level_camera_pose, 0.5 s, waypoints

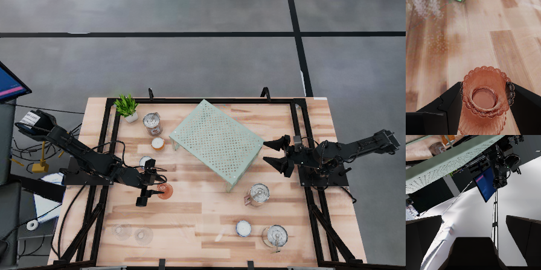R 228 828 325, -98 2 21, -20 -47 -86, 80. L -163 975 230, 77 63 -9, -12 0 -99, 38. Camera 1056, 0 90 43, 100 0 0
R557707331402502521480453414080 L459744308577563491488500401038

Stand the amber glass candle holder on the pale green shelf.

L487710311578562495494500400000
